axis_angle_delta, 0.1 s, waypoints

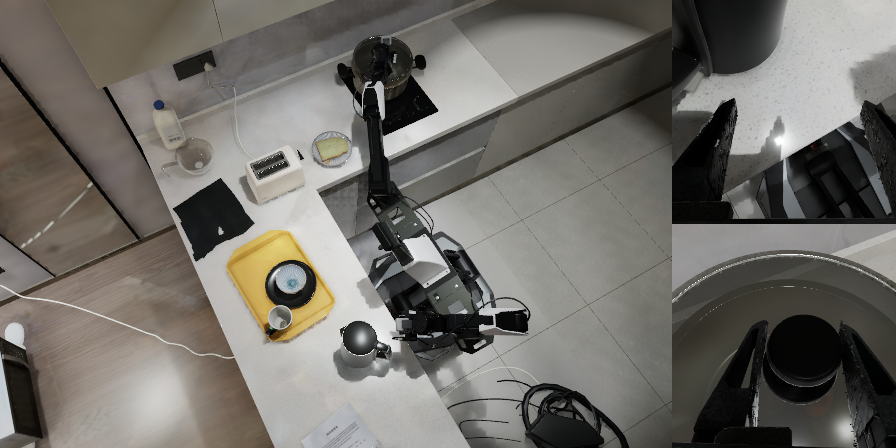R -313 -884 206, -45 -82 -35, -87 49 -1, 41. L 245 218 117, 59 -46 -66, -44 -87 21, 73. Camera 661 593 1967, -20 -40 -89, -89 45 0

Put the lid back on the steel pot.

right position: -0.1 0.1 -0.4; rotation: 0.54 -0.83 -0.13 0.8; gripper: 0.0
left position: 0.0 0.0 0.0; rotation: 0.74 0.13 -0.66 0.2
